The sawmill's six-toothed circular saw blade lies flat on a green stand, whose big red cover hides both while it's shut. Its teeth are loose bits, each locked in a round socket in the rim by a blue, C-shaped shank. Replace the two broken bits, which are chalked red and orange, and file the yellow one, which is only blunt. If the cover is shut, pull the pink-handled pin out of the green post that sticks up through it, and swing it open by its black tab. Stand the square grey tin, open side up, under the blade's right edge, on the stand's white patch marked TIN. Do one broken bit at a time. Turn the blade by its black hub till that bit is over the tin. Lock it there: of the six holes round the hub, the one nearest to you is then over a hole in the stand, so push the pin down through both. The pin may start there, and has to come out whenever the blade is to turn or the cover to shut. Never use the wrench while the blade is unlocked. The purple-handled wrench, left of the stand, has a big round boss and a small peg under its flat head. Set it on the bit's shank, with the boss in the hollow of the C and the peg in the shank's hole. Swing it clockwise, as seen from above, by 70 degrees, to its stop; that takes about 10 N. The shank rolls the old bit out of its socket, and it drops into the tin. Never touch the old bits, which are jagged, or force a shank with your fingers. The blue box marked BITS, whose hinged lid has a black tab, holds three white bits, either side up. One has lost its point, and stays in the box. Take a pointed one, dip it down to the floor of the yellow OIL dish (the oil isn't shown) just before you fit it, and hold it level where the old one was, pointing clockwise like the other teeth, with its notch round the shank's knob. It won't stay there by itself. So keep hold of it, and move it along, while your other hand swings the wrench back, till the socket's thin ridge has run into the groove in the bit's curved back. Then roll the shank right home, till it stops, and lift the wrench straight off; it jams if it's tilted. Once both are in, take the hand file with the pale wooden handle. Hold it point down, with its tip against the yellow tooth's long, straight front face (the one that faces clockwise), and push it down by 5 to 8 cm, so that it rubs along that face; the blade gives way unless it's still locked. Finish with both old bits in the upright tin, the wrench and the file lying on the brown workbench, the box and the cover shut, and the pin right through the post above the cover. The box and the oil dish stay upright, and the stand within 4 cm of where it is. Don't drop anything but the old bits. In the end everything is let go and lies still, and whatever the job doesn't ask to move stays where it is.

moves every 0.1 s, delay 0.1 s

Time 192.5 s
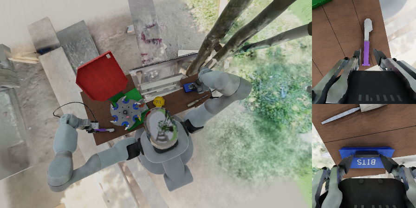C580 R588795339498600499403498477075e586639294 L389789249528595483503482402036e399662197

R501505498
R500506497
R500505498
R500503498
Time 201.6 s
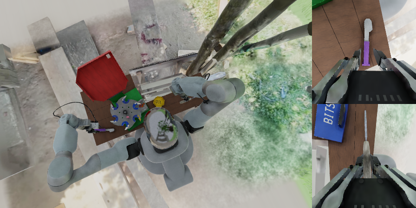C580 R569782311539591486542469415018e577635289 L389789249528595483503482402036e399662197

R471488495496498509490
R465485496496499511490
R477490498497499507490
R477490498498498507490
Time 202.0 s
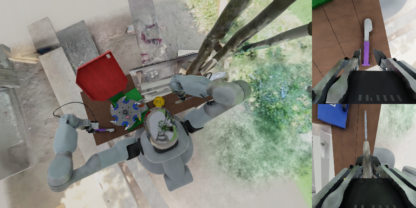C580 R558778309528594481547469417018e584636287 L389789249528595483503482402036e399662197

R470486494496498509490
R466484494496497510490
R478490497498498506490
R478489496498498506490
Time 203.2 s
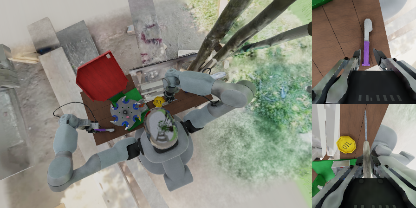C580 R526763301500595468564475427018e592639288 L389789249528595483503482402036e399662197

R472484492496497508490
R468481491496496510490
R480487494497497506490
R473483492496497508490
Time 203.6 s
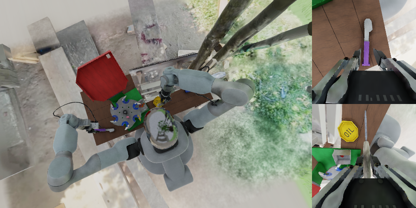C580 R515757298492592463569478431018e593640290 L389789249528595483503482402036e399662197

R458474487493496513490
R452469486493495515490
R453468487493495515490
R453468486493494515490
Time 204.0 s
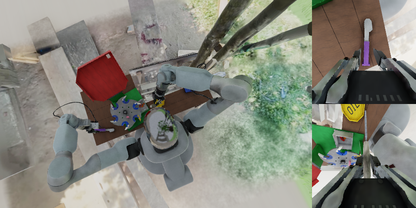C580 R499747292478586453576484437018e592642295 L389789249528595483503482402036e399662197

R453468485492495515490
R454468483492495514490
R456468482492494514490
R465473479491495512490
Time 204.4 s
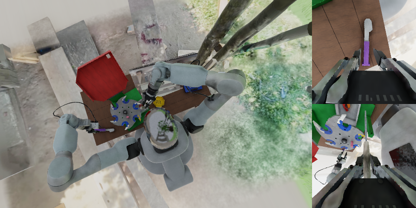C580 R479733285466573441583494444018e588644303 L389789249528595483503482402036e399662197

R474479477491496510490
R478482476492496509490
R485487471490495507490
R492492466489495506490e494511518
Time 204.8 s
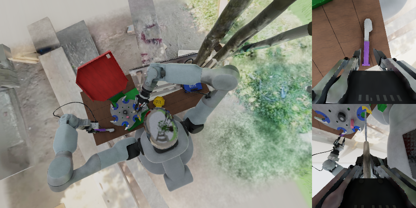C580 R468725275460559430586499450018e583647309 L389789249528595483503482402036e399662197

R498497474492497503490
R501509487496498501490
R500518495
R501520497
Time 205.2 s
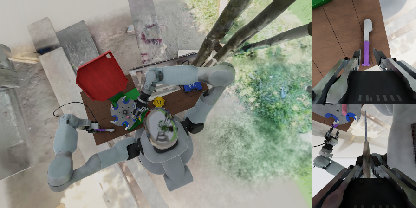C580 R467726267460551424588499453018e581650314 L389789249528595483503482402036e399662197

R501516498
R500513499
R501511499
R501509499
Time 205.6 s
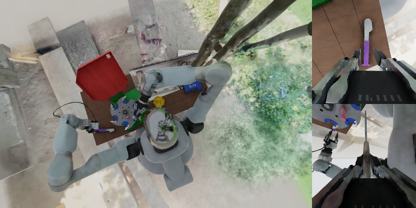C580 R467732266461551423588498453018e579651316 L389789249528595483503482402036e399662197

R500507499
R500506499
R501505499
R501505499
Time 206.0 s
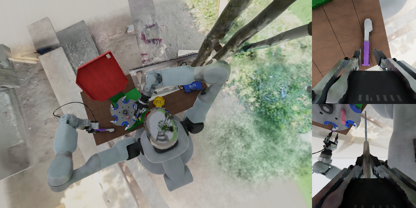C580 R467735266461551423588498453018e577652317 L389789249528595483503482402036e399662197

R500506500
R500504500
R501502499
hold
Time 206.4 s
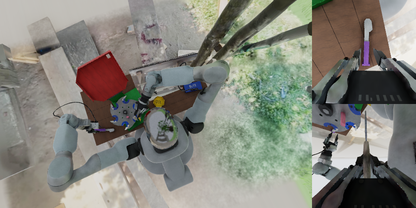C580 R467737266461551423588498453018e577652318 L389789249528595483503482402036e399662197

hold
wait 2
R500502501501503500490
R501505502501506500490
R503508501501507500490
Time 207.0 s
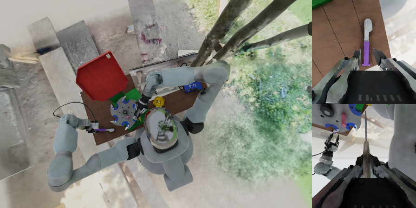C580 R467737267458551425587498451018e578652318 L389789249528595483503482402036e399662197

R503510500500508500490
R505506501500503500490
R506502502
R504499505500498500490
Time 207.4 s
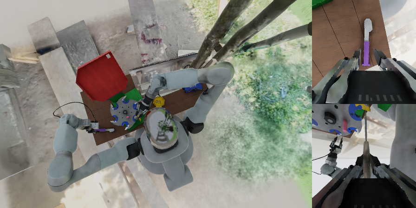C580 R468740267453551428583499445018e582652316 L389789249528595483503482402036e399662197

R504499506500497500490
R504500506
R504500506499498500490
R503506504
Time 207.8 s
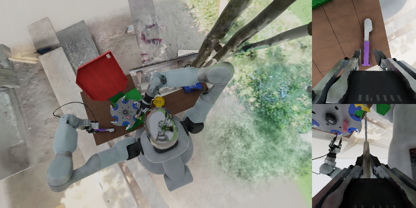C580 R470740269455551427585499447018e582653317 L389789249528595483503482402036e399662197

R501511503
R501513501
R502513500
R502513500
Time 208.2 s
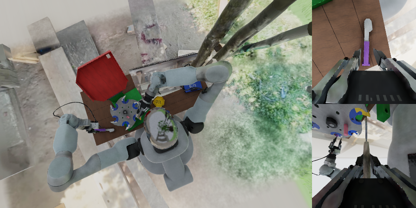C580 R470743270456551426585499448018e581654319 L389789249528595483503482402036e399662197

R502513500
R502513500
R502513500
R502514500
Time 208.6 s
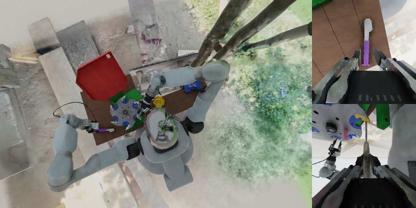C580 R470748270456551426585499448018e579656321 L389789249528595483503482402036e399662197

R502514500
R502509500
R502508500
R502509500
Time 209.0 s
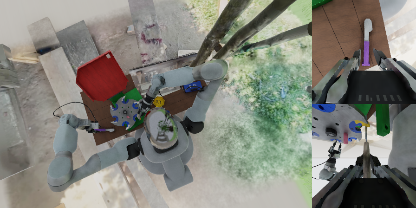C580 R470752270456550426585499448018e577657323 L389789249528595483503482402036e399662197

R502509500
R502506500
R502506500
R502507500
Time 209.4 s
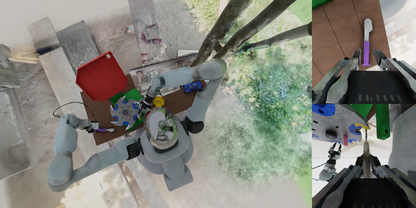C580 R470754270455550426585499448018e576658324 L389789249528595483503482402036e399662197

R502508500
R502508500
R502507500
R502504500
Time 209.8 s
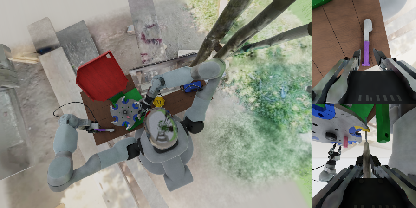C580 R470756270455550426585499448018e575659325 L389789249528595483503482402036e399662197

R502503500
R502503500e503503502
R502502500
R502502500
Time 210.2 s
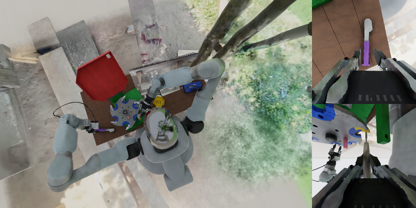C580 R470757270455550426585499448018e575659325 L389789249528595483503482402036e399662197

R502502500
R502502500
R502501500
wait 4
R499500498503499499490
R496500496504500498490
R494499495505500497490
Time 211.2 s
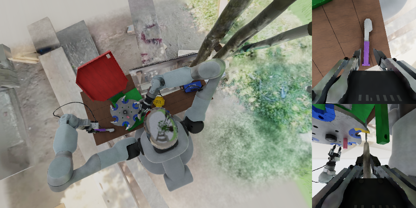C580 R470757270457553427586499448018e575658325 L389789249528595483503482402036e399662197

R493497494504500498490
R491495494504500499490
R491496494504501499490
R494476496
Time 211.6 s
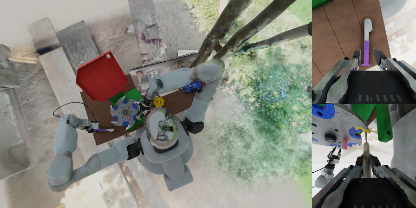C580 R468757268459559431585499448018e573654321 L389789249528595483503482402036e399662197

R497457498
R496448501
R496449501
R496446502
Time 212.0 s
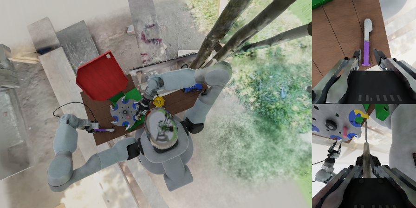C580 R469742267460560431585498448018e579649314 L389789249528595483503482402036e399662197

R495444504502500502490
R498467518507502500490
R503490531510504497490
R505500532509505496490
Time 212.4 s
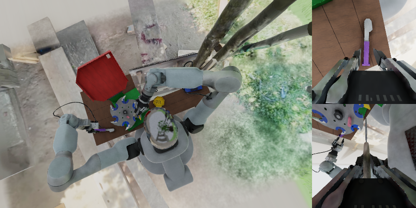C580 R469727272460566436585500447018e586645306 L389789249528595483503482402036e399662197

R512505526508505495490
R521511521507504493490e513499491
R524514519507504492490e513500491
R515508511504503496490
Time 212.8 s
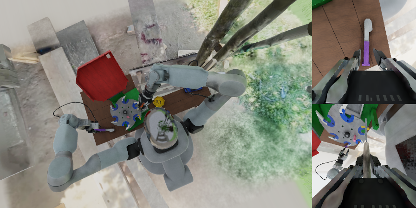C580 R477731283464577447581498441018e589644301 L389789249528595483503482402036e399662197

R516509508503502496490
R523515510504503493490
R527517511504503492490
R518511506503502495490
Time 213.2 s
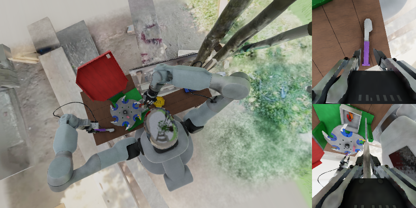C580 R486736288470583454578494438018e593643298 L389789249528595483503482402036e399662197

R518511506502502495490
R524516508504503493490
R527518509504504491490
R518511505502502495490
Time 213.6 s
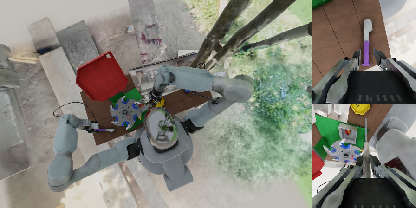C580 R496743292477589460575490435018e595643295 L389789249528595483503482402036e399662197

R518512506502502495490
R525515508504503493490
R528517508504503491490
R518511504502502495490
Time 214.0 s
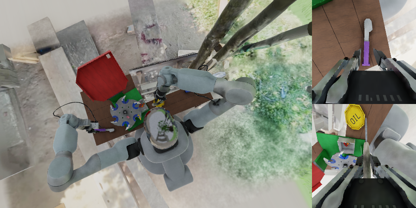C580 R506749296485593465571486431018e596642292 L389789249528595483503482402036e399662197

R519512505502502495490
R525516508503503493490
R529518508504503492490
R519511505503502494490
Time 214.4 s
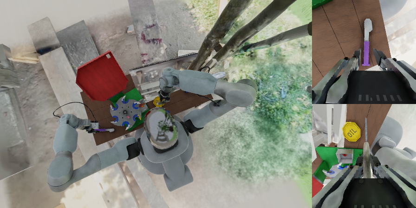C580 R516755299494595470567482428018e597641290 L389789249528595483503482402036e399662197

R518511505502502494490
R525515508503503493490
R529517507503503492490
R519511504502502495490
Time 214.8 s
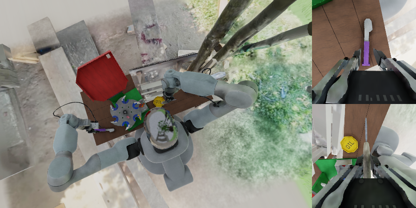C580 R528761303504597475562478424018e596640287 L389789249528595483503482402036e399662197

R519511505503502495490
R526514509504503493490
R530516508504503491490
R519511505502502494490
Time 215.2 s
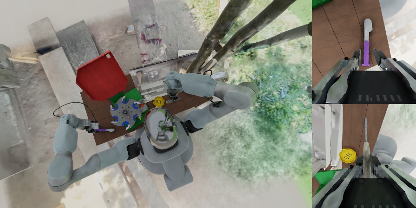C580 R537766306512597479557476422018e595639286 L389789249528595483503482402036e399662197

R520511504502502494490
R527514507503502493490
R530516507503503491490
R519511504502502494490
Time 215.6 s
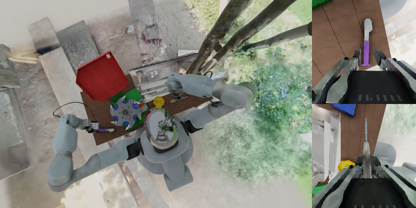C580 R548771309522596483552474419018e592638286 L389789249528595483503482402036e399662197

R520511504502501494490
R527514506504502492490
R532516505504502490490
R521511503502501493490e478494504
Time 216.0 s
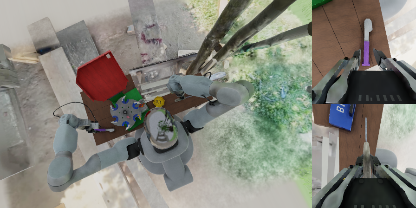C580 R558776312532594488547473416018e587637288 L389789249528595483503482402036e399662197

R520512502502501492490e472495507
R527515505504501489490
R532517503503501488490
R532517502504500487490
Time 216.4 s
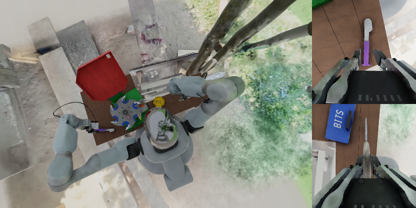C580 R569781315545589492541472414018e576636293 L389789249528595483503482402036e399662197

R532517501504499485490e452508528
R523513498502499488490e456508522
R519514498502499491490
R515517499502499493490
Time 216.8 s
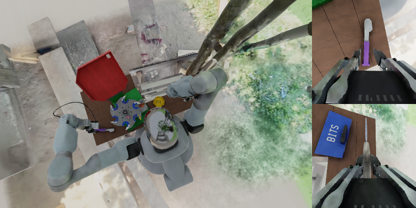C580 R581786317561579498537470412018e561639303 L389789249528595483503482402036e399662197

R511514496500500495490
R505514497e477510512
R502514499e478508509
R503511499
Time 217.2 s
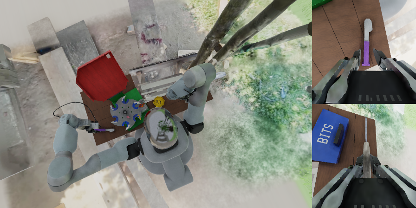C580 R585792316565576500536469412018e554645311 L389789249528595483503482402036e399662197

R501510498
R500508499
R500506499e490504503
R500506500e489504502
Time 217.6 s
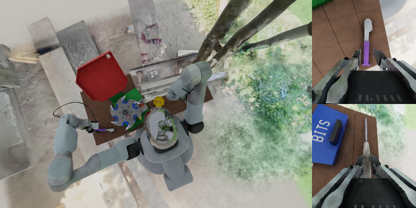C580 R585796315565576499536469412018e551648314 L389789249528595483503482402036e399662197

R500506501
R499506500
R499506500
R499505500
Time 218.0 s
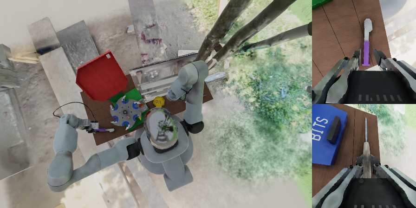C580 R586798315566576499536469412018e548649316 L389789249528595483503482402036e399662197

R498503500
R498501500
R498501500
R498501500
R498501500
R498501500
R498501500
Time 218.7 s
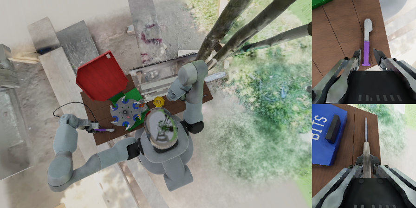C580 R586798315566575499535469412018e548650316 L389789249528595483503482402036e399662197

hold
R499501500500499500516
R499501500500499500516
R499501500500500500513
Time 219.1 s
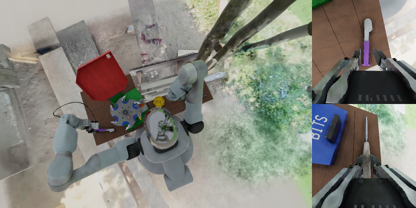C580 R585798315565576500536469412023e548650317 L389789249528595483503482402036e399662197

R500500500500500500505
hold
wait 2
R497489502
R494477503
